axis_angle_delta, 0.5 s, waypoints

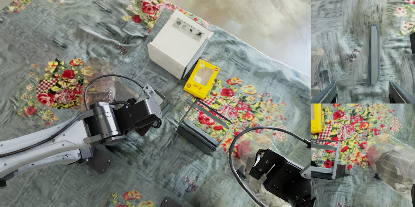R 272 -254 319, 49 3 -87, 4 -100 0, 98. L 236 92 141, 45 -7 -89, -15 -99 0, 52. Camera 150 -1 751, 21 13 -97, 54 -84 0

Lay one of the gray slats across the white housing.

left position: -0.7 -2.4 -3.7; rotation: 0.21 0.17 -0.96 1.0; gripper: 5.1
